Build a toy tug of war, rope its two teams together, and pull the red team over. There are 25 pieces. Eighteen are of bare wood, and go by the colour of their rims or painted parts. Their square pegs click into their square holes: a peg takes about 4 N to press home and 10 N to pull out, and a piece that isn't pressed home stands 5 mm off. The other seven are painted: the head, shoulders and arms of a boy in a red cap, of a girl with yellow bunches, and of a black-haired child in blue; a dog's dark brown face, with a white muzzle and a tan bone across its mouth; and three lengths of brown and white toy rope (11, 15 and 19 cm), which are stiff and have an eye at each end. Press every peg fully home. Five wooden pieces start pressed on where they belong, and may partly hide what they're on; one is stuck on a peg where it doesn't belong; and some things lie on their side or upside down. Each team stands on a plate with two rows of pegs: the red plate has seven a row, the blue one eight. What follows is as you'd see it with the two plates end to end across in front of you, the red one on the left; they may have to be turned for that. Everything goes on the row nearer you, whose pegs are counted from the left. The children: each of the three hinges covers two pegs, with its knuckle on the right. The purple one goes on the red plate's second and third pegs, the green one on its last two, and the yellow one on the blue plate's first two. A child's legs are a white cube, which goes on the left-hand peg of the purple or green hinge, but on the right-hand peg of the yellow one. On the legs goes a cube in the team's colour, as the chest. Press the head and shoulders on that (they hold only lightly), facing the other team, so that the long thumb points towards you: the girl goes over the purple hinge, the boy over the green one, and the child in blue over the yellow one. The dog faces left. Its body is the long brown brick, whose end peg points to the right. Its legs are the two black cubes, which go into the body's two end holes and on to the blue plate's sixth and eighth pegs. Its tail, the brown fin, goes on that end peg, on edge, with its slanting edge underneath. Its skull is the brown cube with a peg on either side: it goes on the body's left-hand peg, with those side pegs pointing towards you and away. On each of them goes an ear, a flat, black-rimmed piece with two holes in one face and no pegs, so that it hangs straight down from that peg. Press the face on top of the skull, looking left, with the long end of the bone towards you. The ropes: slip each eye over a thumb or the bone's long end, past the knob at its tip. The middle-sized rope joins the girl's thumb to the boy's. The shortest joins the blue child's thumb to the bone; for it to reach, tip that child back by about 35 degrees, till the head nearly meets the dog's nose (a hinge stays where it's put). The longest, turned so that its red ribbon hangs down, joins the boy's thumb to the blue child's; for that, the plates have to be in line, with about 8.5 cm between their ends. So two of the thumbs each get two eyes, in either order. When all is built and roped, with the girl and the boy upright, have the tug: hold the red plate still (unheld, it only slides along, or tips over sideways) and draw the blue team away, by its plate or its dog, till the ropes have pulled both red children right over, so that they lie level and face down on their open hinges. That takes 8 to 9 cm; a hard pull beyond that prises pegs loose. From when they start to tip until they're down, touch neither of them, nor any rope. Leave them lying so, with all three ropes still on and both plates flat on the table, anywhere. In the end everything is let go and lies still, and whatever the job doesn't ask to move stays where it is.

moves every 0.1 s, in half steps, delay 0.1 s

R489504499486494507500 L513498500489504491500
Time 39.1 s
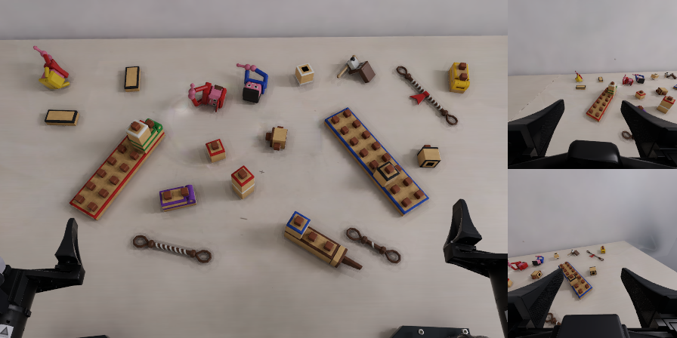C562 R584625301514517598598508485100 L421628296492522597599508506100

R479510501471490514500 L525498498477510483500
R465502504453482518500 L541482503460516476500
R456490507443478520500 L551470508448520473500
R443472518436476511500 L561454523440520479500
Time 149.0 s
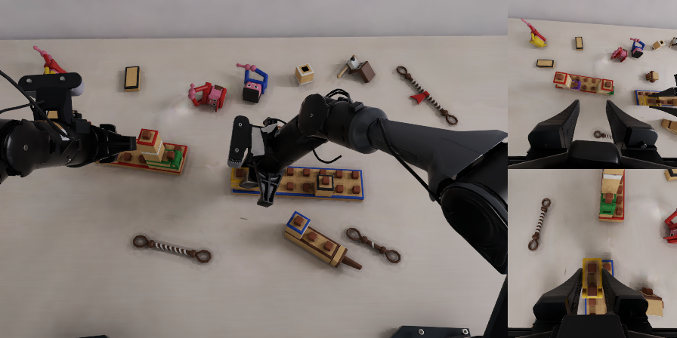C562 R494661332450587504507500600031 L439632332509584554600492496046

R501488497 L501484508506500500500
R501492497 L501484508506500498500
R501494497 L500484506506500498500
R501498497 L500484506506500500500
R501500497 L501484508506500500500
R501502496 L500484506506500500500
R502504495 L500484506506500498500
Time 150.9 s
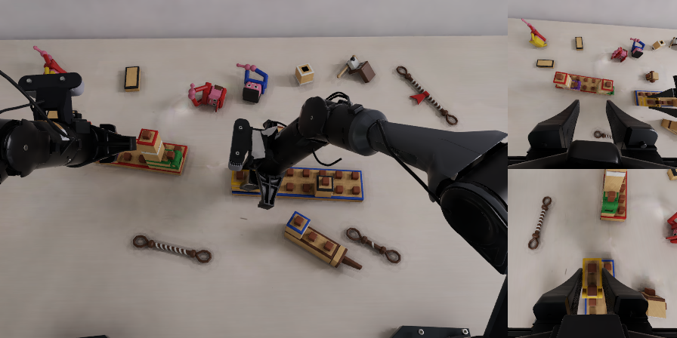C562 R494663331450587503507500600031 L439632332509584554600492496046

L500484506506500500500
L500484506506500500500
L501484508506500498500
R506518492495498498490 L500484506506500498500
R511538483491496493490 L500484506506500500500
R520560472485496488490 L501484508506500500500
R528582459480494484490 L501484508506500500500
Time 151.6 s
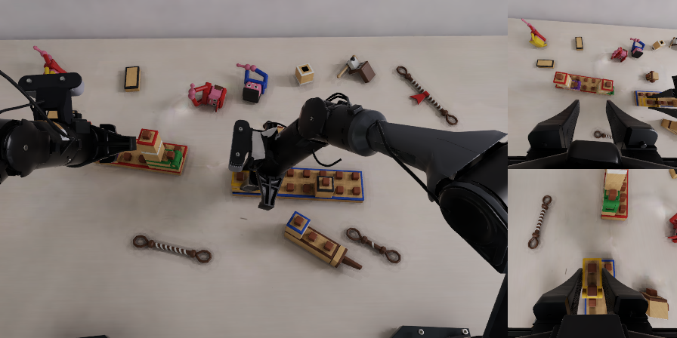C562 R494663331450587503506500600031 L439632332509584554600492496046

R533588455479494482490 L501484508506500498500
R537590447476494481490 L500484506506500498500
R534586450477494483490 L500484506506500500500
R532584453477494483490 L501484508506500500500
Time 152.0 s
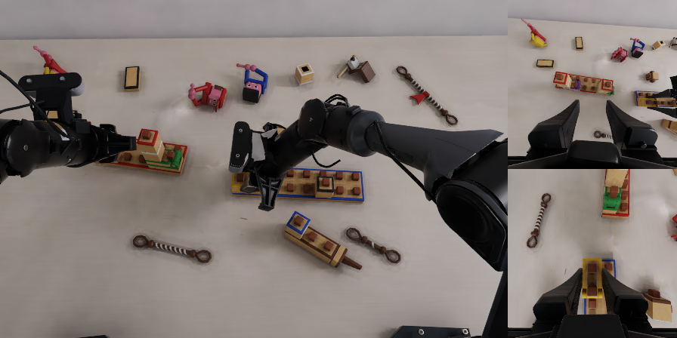C562 R494664331450587503506500600031 L439632332509584554600492496046

R519546474489498491490 L501484508506500500500
R503510497499500498490 L500484506506500498500
R499502504502500499490 L500484506506500498500
R498494507503502501490 L500484506506500500500
R499496503 L501484508506500500500
L500484506506500500500
L500484506506500498500
L500484506506500498500
L500484506506500500500
L501484508506500500500
L501484508506500500500
L500484506506500498500
L500484506506500498500
L501484508506500500500
L501484508506500500500
L500484506506500500500
L500484506506500498500
R501498502500500500527 L501484508506500498500
R501498502500500500527 L501484508506500500500
R501498502500500500523 L500484506506500500500
R501498502500498500505 L500484506506500500500
L501484508506500498500
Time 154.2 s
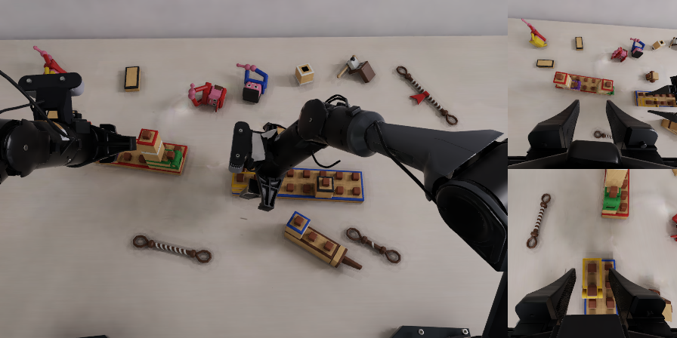C562 R494664331450587503506500600057 L439632332509584554600492496046

L501484508506500498500
L500484506506500500500
L500484506506500500500
L500484506506500500500
R503482497498500501500 L501484508506500498500
R507466491496500499500 L501484508506500498500
R514448493496502499500 L500484506506500500500
R517434500 L500484506506500500500
R536446517496516499500 L500484506506500500500
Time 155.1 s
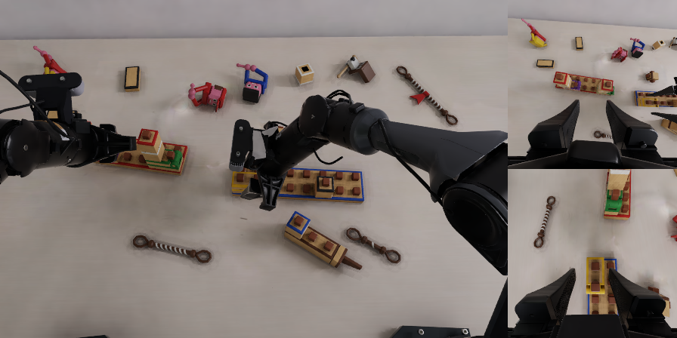C562 R496658330451587501507503600057 L439632332509584554600492496046

R553464530492528494500 L501484508506500498500
R576484543484540491500 L501484508506500498500
R594494550481548488500 L500484506506500500500
R619498556478558484500 L501484508506500500500
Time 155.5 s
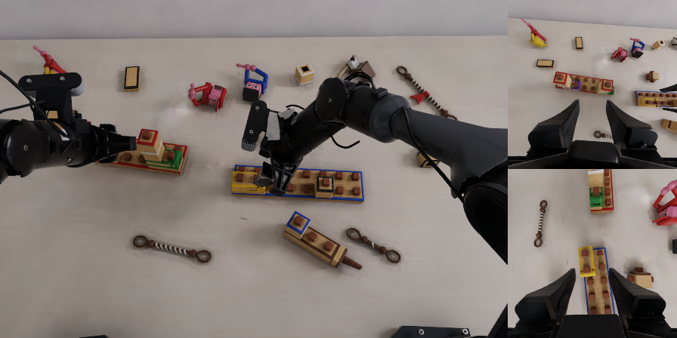C562 R506656336455589503525509596057 L439632332509584554600492496046

R635500561476566481500 L501484508506500500500
R644500556478568480500 L500484506506500498500
R647500551478568480500 L500484506506500498500
R654502540478572480500 L500484506506500500500
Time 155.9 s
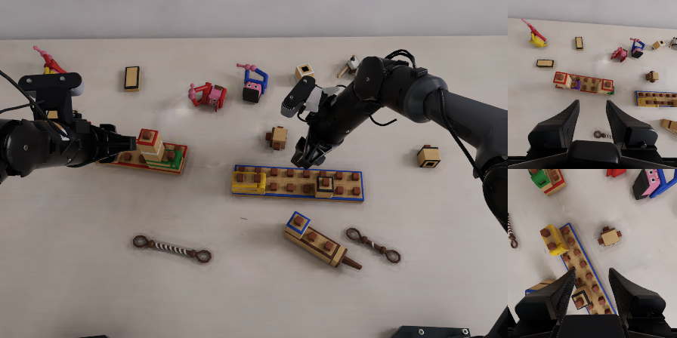C562 R528657345467594506559516579057 L439632332509584554600492496046

R660502534478574480500 L501484508506500500500
R667502523480578477500 L500484506506500500500
R673502516480580477500 L501484508506500498500
R667500506481576477500 L500484506506500498500
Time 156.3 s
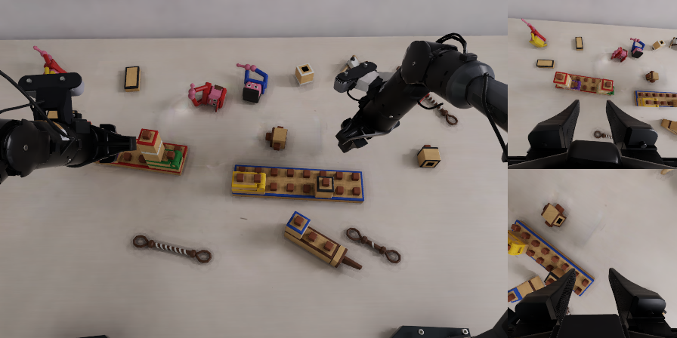C562 R554658350482598506588514545057 L439632332509584554600492496046

R661498500484570478500 L500484506506500500500
R641498491486560479500 L501484508506500500500
R623498489489554481500 L501484508506500500500
R599500491495540485500 L501484508506500498500
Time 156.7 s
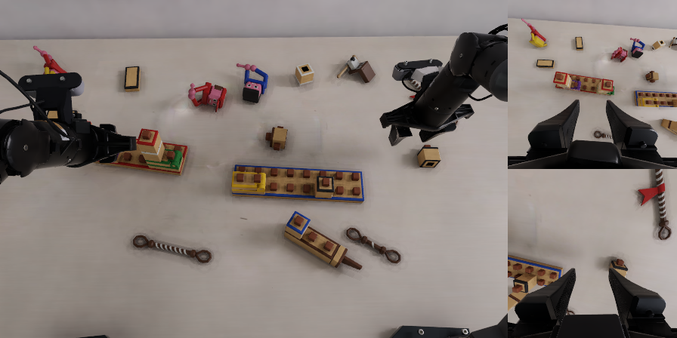C562 R578657350495600503599505510057 L439632332509584554600492496046

R580504498498530488500 L500484506506500498500
R549516496497518492500 L500484506506500500500
R527528493496510495500 L501484508506500500500
R512522492 L501484508506500500500
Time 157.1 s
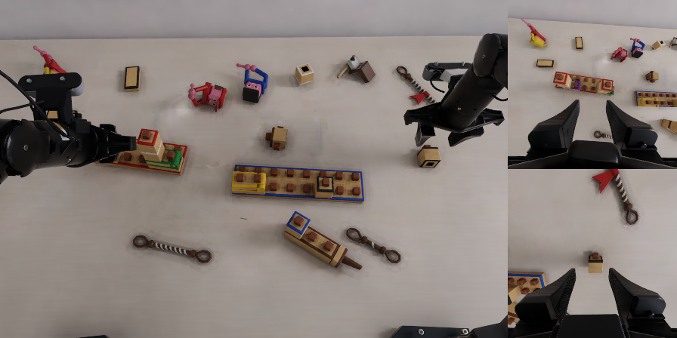C562 R587659349500600501600500498057 L439632332509584554600492496046

R509516495 L500484506506500498500
R508508497 L501484508506500498500
R506504498 L501484508506500500500
R506504498 L500484506506500500500
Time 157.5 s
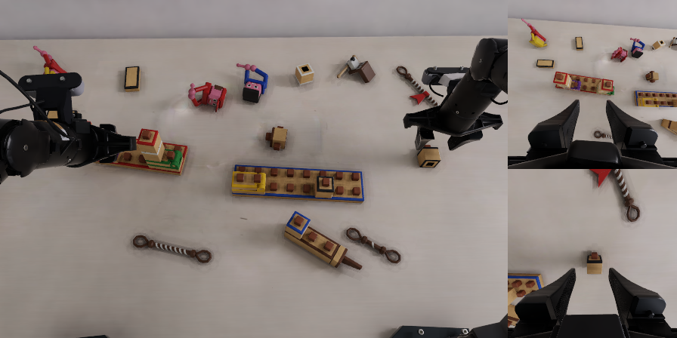C562 R587660349500600500600500497057 L439632332509584554600492496046

R508504497 L500484506506500500500
R506504498 L501484508506500498500
R506504498 L501484508506500498500
R508504497 L500484506506500500500
R508504497 L500484506506500500500
R506504498 L500484506506500500500
R506504498 L501484508506500498500
R506504498 L501484508506500498500
R508520504502500499500 L500484506506500500500
R509536507506500500500 L500484506506500500500
R510550505 L500484506506500500500
R508556499500502500500 L501484508506500498500
R504550494 L501484508506500498500
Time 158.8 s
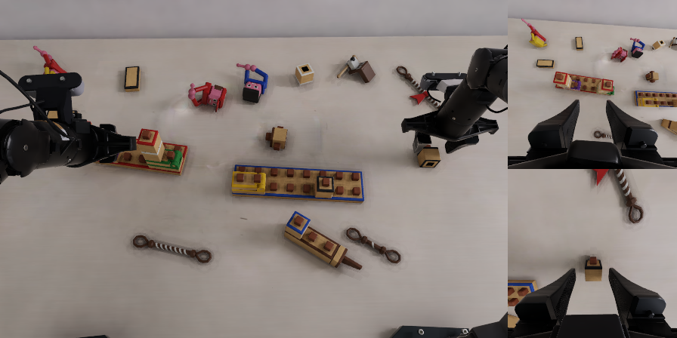C562 R588667349501600502600499497057 L439632332509584554600492496046

R503542490496500499500 L500484506506500500500
R504526492 L500484506506500500500
R502512495 L500484506506500500500
R503504497 L501484508506500498500
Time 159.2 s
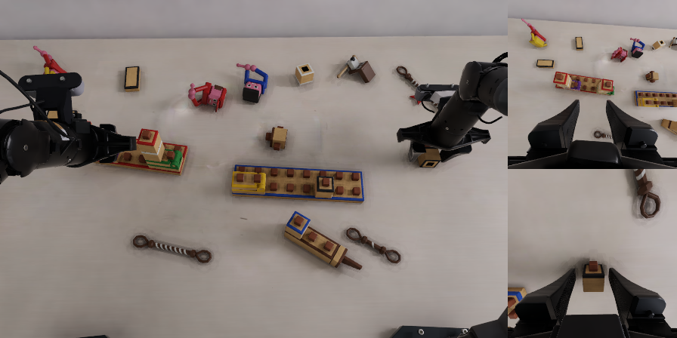C562 R588672348500600500600500497057 L439632332509584554600492496046

R503502497 L501484508506500498500
R504502499 L500484506506500500500
R504502499 L500484506506500500500
R504502499 L500484506506500500500
R504502499 L500484506506500498500
L501484508506500498500
R504502499 L501484508506500500500
L500484506506500500500
L500484506506500500500
L500484506506500498500
L500484506506500498500
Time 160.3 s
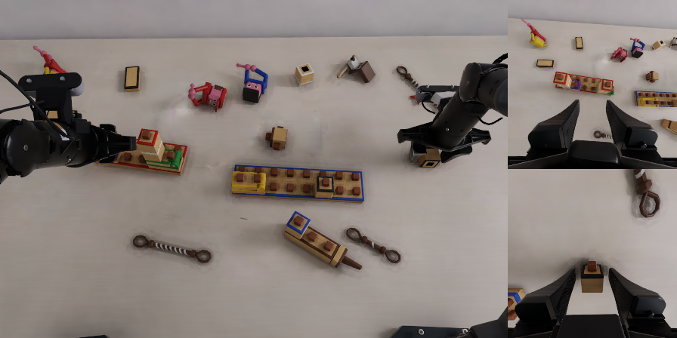C562 R588672348501600500600499497057 L439632332509584554600492496046

L501484508506500500500
R499500498500500500460 L501484508506500500500
R500500500500500500460 L500484506506500500500
R500500500500500500460 L500484506506500498500
R498498501500500500470 L501484508506500498500
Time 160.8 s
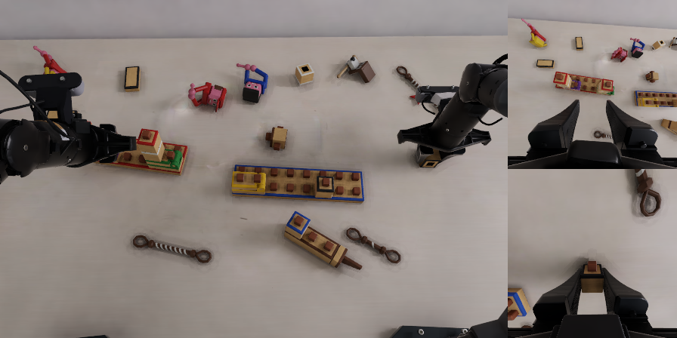C562 R588672348501600500600499497031 L439632332509584554600492496046

R498498501500500500470 L501484508506500500500
R498498501500500500470 L500484506506500500500
R498500501 L500484506506500500500
R498498501 L501484508506500498500
L501484508506500498500
L500484506506500500500
R498482494498500501490 L500484506506500500500
R498466488494500502490 L500484506506500500500
R498456494498514501490 L501484508506500498500
R498448505504526501490 L501484508506500498500
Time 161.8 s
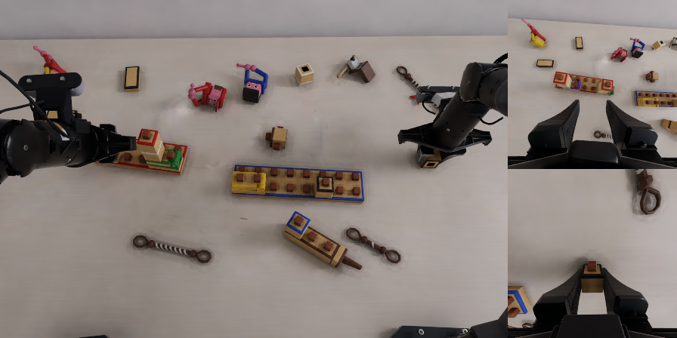C562 R588670347501600498600499496031 L439632332509584554600492496046

R496458506507552502490 L500484506506500500500
R492472501507570502490 L500484506506500500500
R486482490503590503490 L500484506506500500500
R480490479501602504490 L500484506506500498500
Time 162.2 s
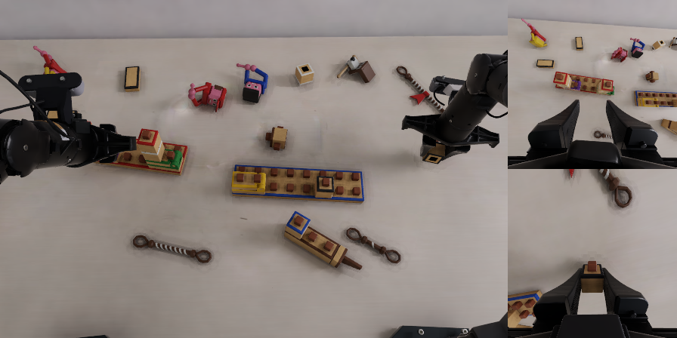C562 R588666347501600500592499461031 L439632332509584554600492496046

R476492474502610506490 L501484508506500498500
R474494473502612506490 L500484506506500500500
R473494478504612505490 L500484506506500500500
R473494478504612505490 L500484506506500500500
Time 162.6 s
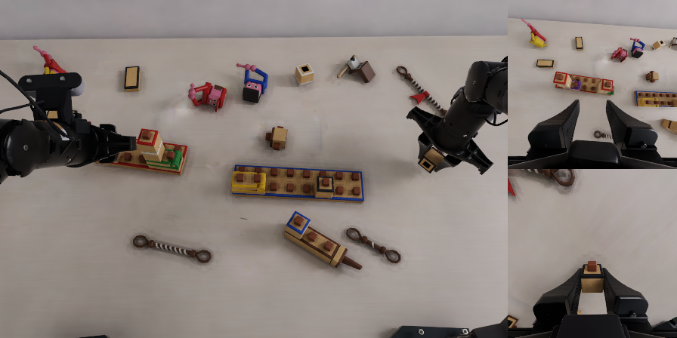C562 R586666341501600499552499415031 L439632332509584554600492496046

R473494478503604503490 L501484508506500498500
R475494477503596503490 L501484508506500498500
R478494480503582503490 L500484506506500500500
R481494483503570503490 L500484506506500500500
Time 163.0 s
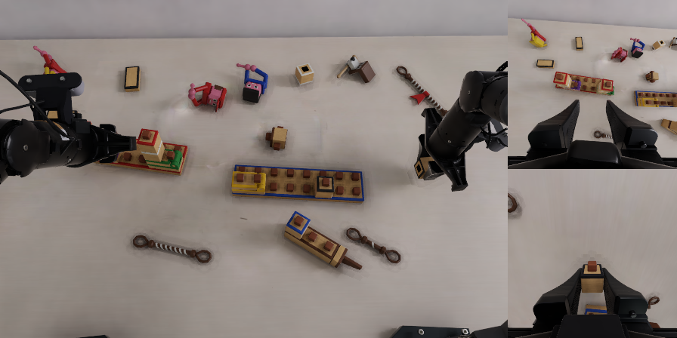C562 R583666337500600499499499400031 L439632332509584554600492496046

R482496491505550502490 L500484506506500500500
R485496499507536502490 L501484508506500498500
R487512500505520502490 L501484508506500498500
R489526499501510502490 L500484506506500500500
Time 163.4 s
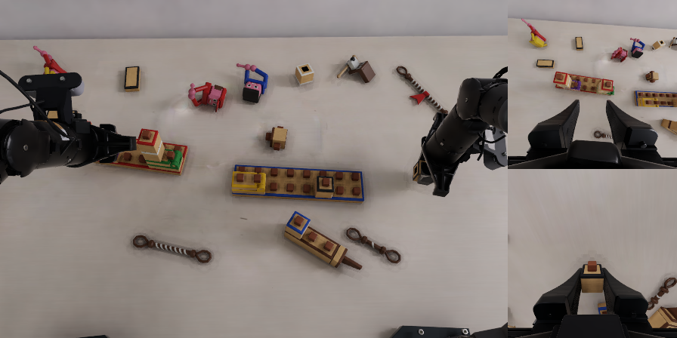C562 R582667336500600501474501403031 L439632332509584554600492496046

R492530494 L500484506506500500500
R491530493496500501490 L500484506506500500500
R491520493 L501484508506500498500
R492510496 L501484508506500498500
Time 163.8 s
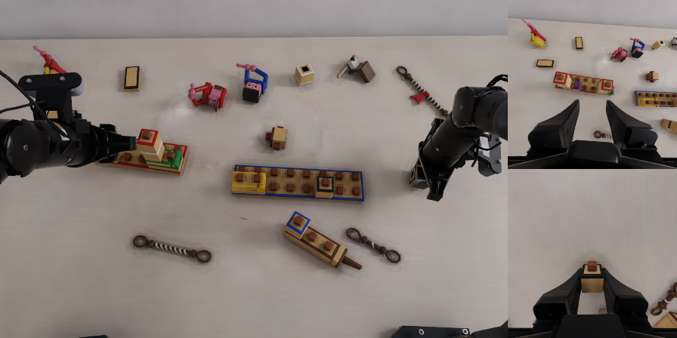C562 R581671335500600500474500404031 L439632332509584554600492496046

R492504496 L500484506506500500500
R492504496 L500484506506500500500
R492504496 L500484506506500500500
R493502498 L500484506506500498500
R493502498 L501484508506500498500
R492502496 L500484506506500500500
R493502498 L500484506506500500500
R493502498 L500484506506500500500
R493502498 L501484508506500498500
R493502498 L501484508506500498500
R493502498 L500484506506500500500
R493502498 L500484506506500500500
R493500498 L501484508506500500500
R496500499 L501484508506500498500
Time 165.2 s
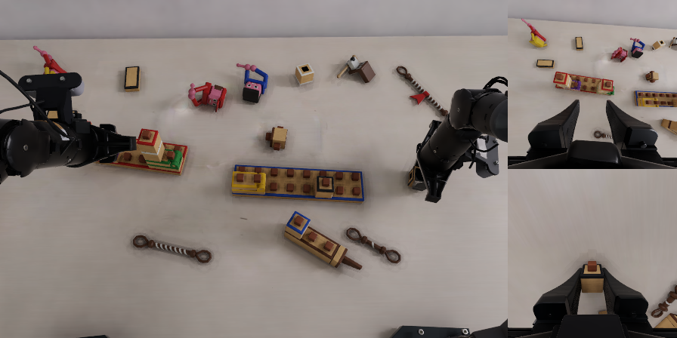C562 R581672335500600500474500403031 L439632332509584554600492496046

L501484508506500498500
L500484506506500500500
L500484506506500500500
R498500501501502502527 L500484506506500500500
R498500501500502500527 L501484508506500498500
R500500500500500500523 L501484508506500498500
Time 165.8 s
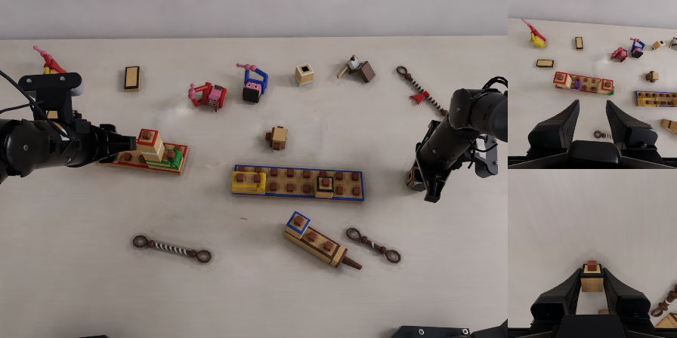C562 R580672335500600500474500403052 L439632332509584554600492496046

R499500498500500500505 L500484506506500500500
L500484506506500500500
L500484506506500500500
L501484508506500498500
L501484508506500498500
L500484506506500500500
R502484493496500501500 L500484506506500500500
R501468485494500500500 L500484506506500500500
R501448491496498499500 L501484508506500498500
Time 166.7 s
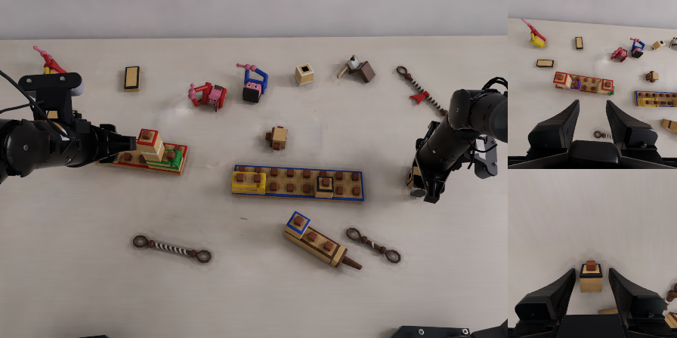C562 R580671334500600498473498404057 L439632332509584554600492496046

R502434499500494500500 L501484508506500498500
R508446497499490511500 L500484506506500500500
R511462490496488520500 L500484506506500500500
R515476482497492533500 L500484506506500500500
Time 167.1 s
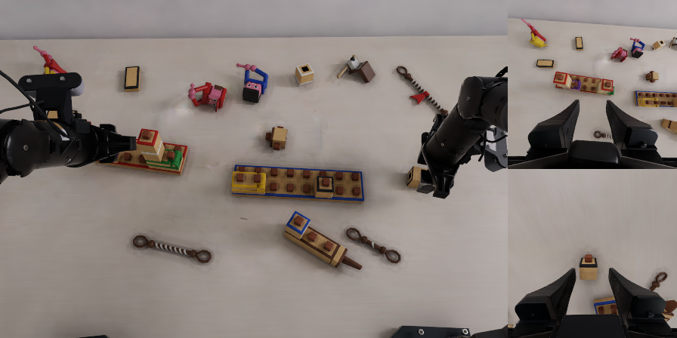C562 R581664333496600497478496402057 L439632332509584554600492496046

R518482479497496541500 L501484508506500498500
R518478483506496547500 L501484508506500498500
R515476488511496551500 L500484506506500500500
R518472498520500552500 L500484506506500500500
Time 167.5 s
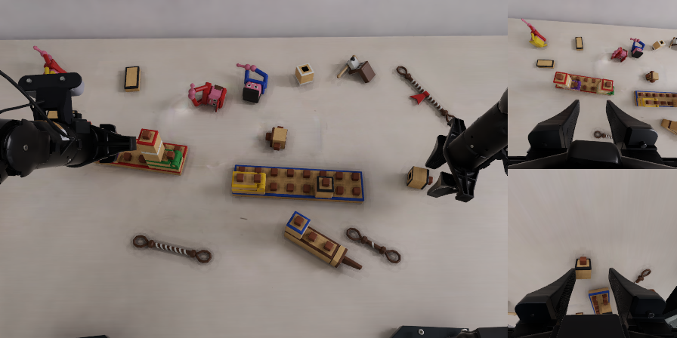C562 R584662330472596497481492402057 L439632332509584554600492496046

R521468505527504554500 L500484506506500500500
R525472510529508547500 L501484508506500498500
R526476514529510541500 L501484508506500498500
R521500512517508530500 L500484506506500500500
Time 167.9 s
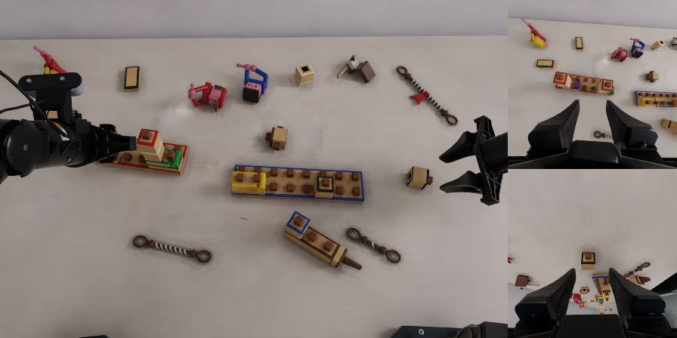C562 R588658332448585514477502403057 L439632332509584554600492496046

R517520507507506525500 L500484506506500500500
R499530504498502520500 L501484508506500500500
R489530506496500514500 L500484506506500498500
R489516506499498509500 L500484506506500498500
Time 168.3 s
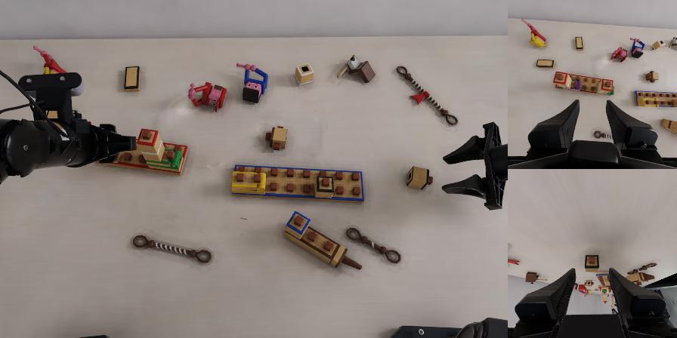C562 R589663332440578516474499403057 L439632332509584554600492496046

R496504506 L501484508506500500500
R500498506 L501484508506500500500
R500496506 L500484506506500500500
R500496506 L500484506506500498500
